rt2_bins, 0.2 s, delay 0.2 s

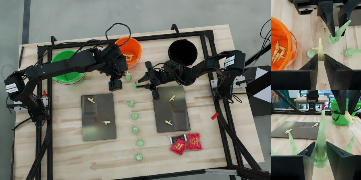R 77 -40 102, -8 96 -26, 100 9 0, 17. L 125 26 146, -2 -53 -85, -100 2 2, 9. Camera -194 -6 1035, 25 -2 -97, -11 -99 -1

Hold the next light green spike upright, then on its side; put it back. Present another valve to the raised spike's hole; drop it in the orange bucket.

0 128 128 128 128 128 128 255 155 123 129 138 130 155 255
